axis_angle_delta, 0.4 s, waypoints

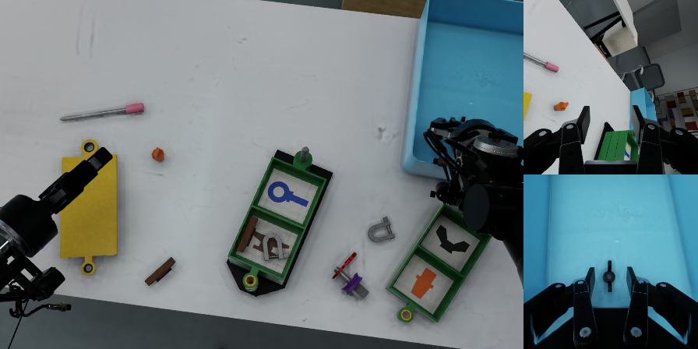R 557 -319 41, 53 -13 -83, -12 -99 8, 44. L 382 262 196, 81 -46 -37, 9 -52 85, 52. Camera 174 -2 1019, 25 3 -97, 11 -99 0

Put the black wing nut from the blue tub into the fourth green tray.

right position: 0.5 -0.1 -1.7; rotation: 0.03 1.00 0.08 0.1; gripper: 4.4
left position: 0.0 0.0 0.0; rotation: -0.92 -0.08 -0.37 0.1; gripper: 5.2
